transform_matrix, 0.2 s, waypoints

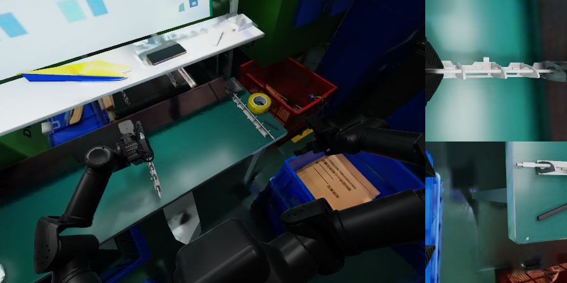R 266 -605 67, 33 -9 -94, -2 -100 9, 75. L 587 74 100, 32 -1 -95, -5 -100 -1, 5. Camera 96 -1 864, 46 -26 -85, -49 -87 0
right matrix: 0.945 -0.024 0.327 0.266 0.008 -0.996 -0.094 -0.605 0.328 0.092 -0.940 0.067; gripper: 0.075
left matrix: 0.944 -0.055 0.324 0.587 -0.056 -0.998 -0.006 0.074 0.324 -0.012 -0.946 0.100; gripper: 0.005

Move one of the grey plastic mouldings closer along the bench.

right matrix: 0.712 0.009 0.702 0.334 0.004 -1.000 0.008 -0.590 0.702 -0.003 -0.712 0.093; gripper: 0.058
left matrix: 0.920 -0.038 0.390 0.578 -0.036 -0.999 -0.013 -0.046 0.390 -0.002 -0.921 0.093; gripper: 0.000
